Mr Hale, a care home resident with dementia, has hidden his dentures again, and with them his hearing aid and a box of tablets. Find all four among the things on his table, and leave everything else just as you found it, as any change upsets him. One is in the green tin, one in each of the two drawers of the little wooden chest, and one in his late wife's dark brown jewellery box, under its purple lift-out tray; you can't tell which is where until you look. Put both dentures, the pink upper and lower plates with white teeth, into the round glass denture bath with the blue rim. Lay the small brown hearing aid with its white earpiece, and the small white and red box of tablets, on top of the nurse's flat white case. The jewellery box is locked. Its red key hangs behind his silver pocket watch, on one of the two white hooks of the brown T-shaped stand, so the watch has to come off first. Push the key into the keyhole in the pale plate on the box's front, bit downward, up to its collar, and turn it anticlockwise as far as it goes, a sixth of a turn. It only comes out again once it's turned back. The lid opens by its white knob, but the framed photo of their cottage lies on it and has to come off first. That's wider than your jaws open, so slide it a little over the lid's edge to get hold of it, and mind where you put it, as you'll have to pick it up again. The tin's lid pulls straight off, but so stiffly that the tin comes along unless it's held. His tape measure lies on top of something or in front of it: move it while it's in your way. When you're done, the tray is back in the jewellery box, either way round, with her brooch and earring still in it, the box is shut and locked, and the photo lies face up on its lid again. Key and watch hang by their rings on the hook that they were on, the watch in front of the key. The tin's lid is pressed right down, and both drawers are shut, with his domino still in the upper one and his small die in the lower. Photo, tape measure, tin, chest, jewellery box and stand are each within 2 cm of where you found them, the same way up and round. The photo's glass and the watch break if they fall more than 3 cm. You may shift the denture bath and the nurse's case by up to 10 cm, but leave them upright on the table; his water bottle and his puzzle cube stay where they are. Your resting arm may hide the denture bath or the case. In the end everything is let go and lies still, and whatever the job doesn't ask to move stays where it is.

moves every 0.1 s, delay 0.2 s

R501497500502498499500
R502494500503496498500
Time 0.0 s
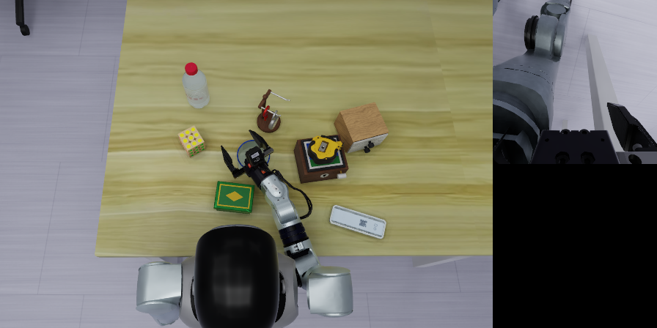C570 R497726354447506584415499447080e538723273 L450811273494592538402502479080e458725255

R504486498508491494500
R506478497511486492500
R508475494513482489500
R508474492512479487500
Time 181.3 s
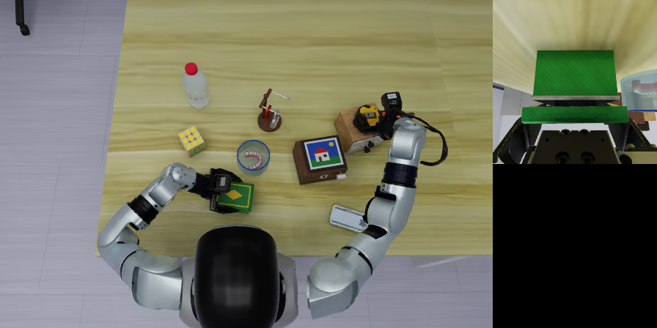C570 R581710364491570570401501487079e572683294 L500735317581558490513500599071e435706286

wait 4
L500501500
L500503500
L500505500
L500508500
L499510500
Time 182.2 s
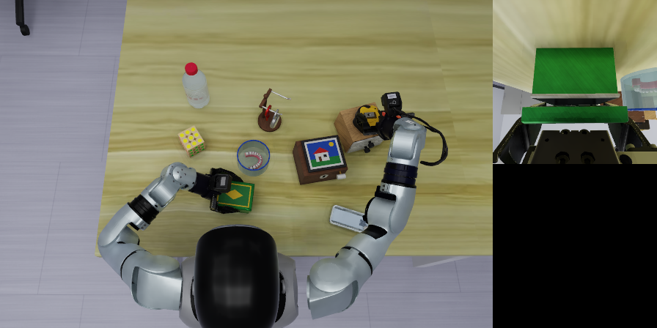C570 R581710364491570570401500487079e572683294 L500734317581557490513500599071e435707286

L499511499
L499511499
L499512499
L499511498
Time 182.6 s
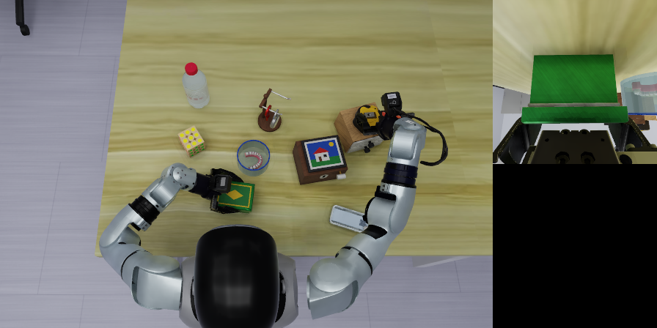C570 R581710364491570570401500487079e572683294 L501736317582556490513499599071e436707286

L498510497
L498508497
L498508497
L498508497498499502490
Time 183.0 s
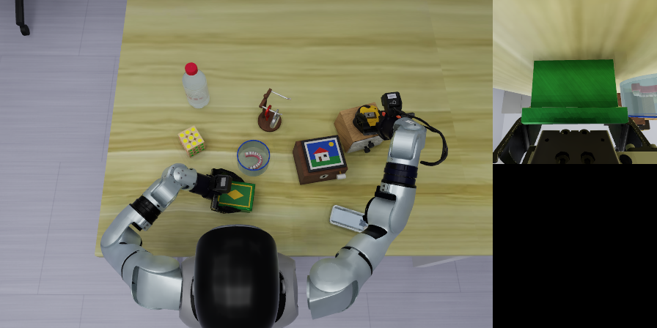C570 R581710364491570570401500487079e572683294 L501737318582556490513498599071e436708286

L498508497498499502490
L498508497498499502490
L498507497498499502490
L498508497497499503490
L497509496496499504490
L496510496495499505490
L496510496494499506490
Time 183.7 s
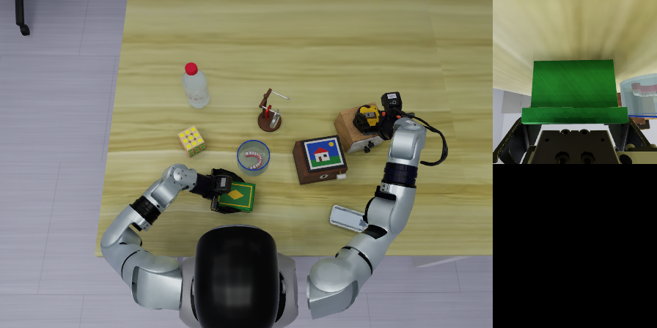C570 R581710364491570570401500487079e572683294 L501737318583555490513498599071e436708286

L496509496495499505490
L496509496496499504490
L496509496496499503490
L496508496496499503490
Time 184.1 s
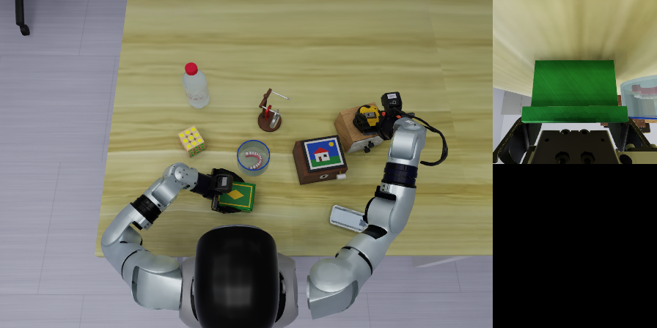C570 R581710364491570570401500487079e572683294 L501737318581557489513500599071e437707287

L496508497496499503490
L496508497496499503490
L496508497497499503490
L496508497497499503490
R500509503 L498504498498499501490
R499517505 L499500500500500500490
R499524507 L499501500500500500514
R499524507 L499502499499500501510
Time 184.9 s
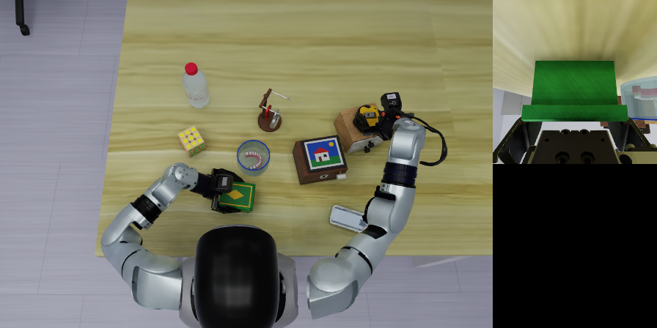C570 R581712364491571570401500487079e571684295 L501737318581558489513500599071e437707287

R500524508 L496492499499500501508
R500524508 L494482500
R501516505 L493473501
R501506503 L494470501
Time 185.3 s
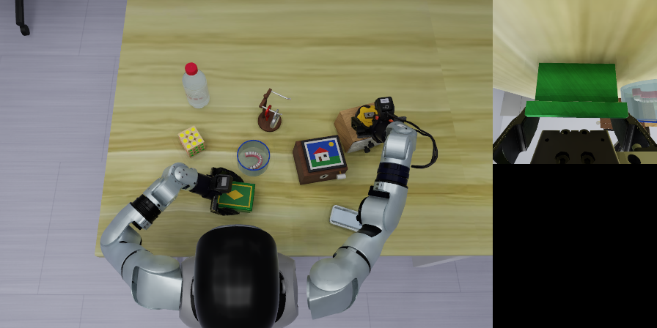C570 R581721367490571570401499487079e569687296 L499736317580560489513501599079e436706287

L496479500
L498489500
R498499501 L500495500
R498499501 L499497501
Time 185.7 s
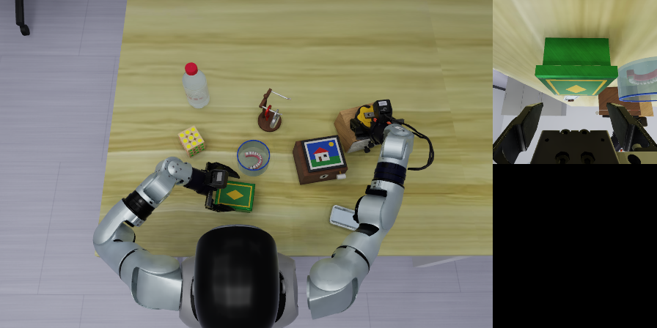C570 R581723367491571570401499488079e568687296 L498729318580559488513502599079e434703287

R498499501 L500497501
L499497502
L500498501
hold
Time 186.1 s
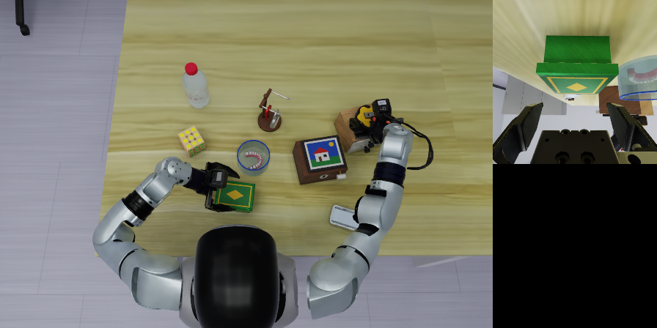C570 R581723367491570571401500487079e568687296 L498729318580559489513501599079e434703287

hold
R500500500500500501471
R500500500501500501471
R500500500501500501482
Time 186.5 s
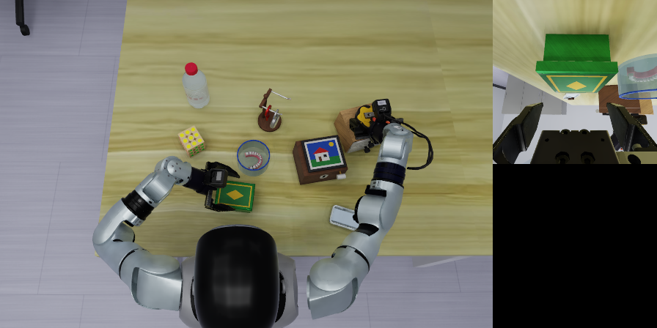C570 R581723367491570570401500487074e568687296 L498729318580559488513501599079e434703288

R500500501501500500483
R500500500500500500483
hold
hold
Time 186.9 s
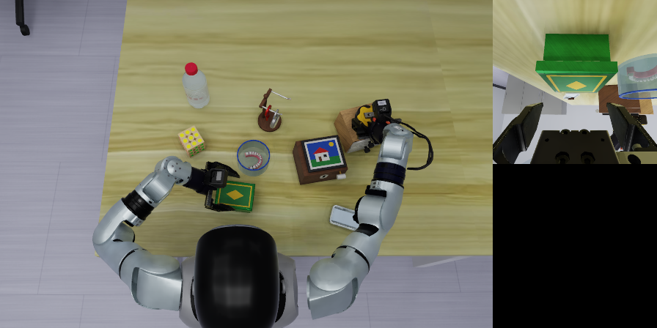C570 R581723367491570571401500487069e568687296 L498728318580559488513501599079e433703287

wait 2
R500490500 L496498502501498498500
R500480500 L491496503501497497500
R497480501502497500490 L481490508502493492500
R494483502503493500490 L473485512503490489500
R484486500505485499490 L464481516506485485500
R478484498507479499490 L458477519508482483500
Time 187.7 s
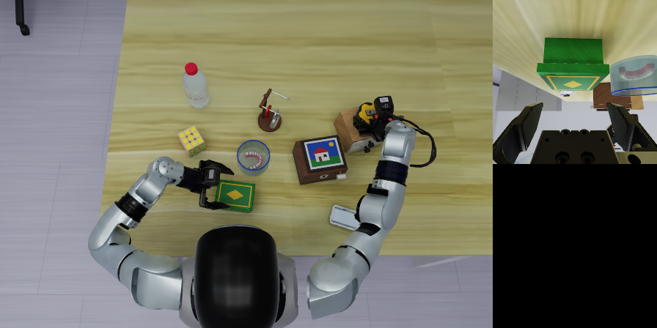C570 R580719367490570571401500486069e569686296 L493727320583555494507500600079e431703284

R467482492508470498490 L452477521511478482500
R459483486507465499490 L448477523512475483500
R454489475504462498490 L440481520514472485500
R454493468501460498490 L434482518515469487500
